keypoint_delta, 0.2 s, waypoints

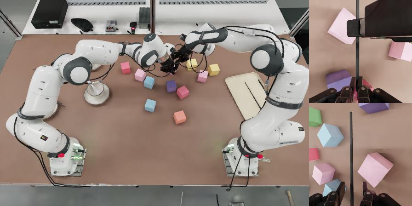R 140 988 831, -54 84 -1, 84 54 1, 34. L 134 989 737, 45 89 1, 89 -45 1, 5. Camera 1119, 0 89 45, 100 0 0

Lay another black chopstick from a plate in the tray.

R500500500526516500470480500 L500500500497502500506497500
